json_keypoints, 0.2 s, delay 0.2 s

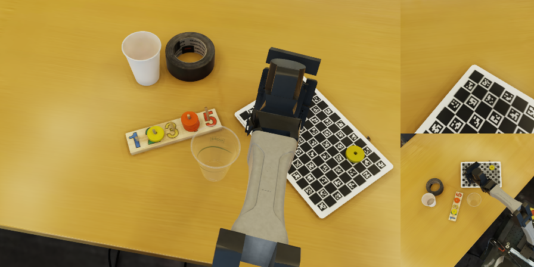R 619 -139 61, 77 -27 -57, -30 -95 4, 53. Camera 142 6 755, 50 4 -86, 6 -100 -1
{"arm": {"points": [525.9, -106.1, 130.1, 629.9, -103.8, 59.9, 607.5, -173.6, 62.7]}}

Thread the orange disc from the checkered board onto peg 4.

{"arm": {"points": [526.6, -102.1, 97.8, 625.5, -99.0, 20.7, 603.3, -168.8, 24.2]}}
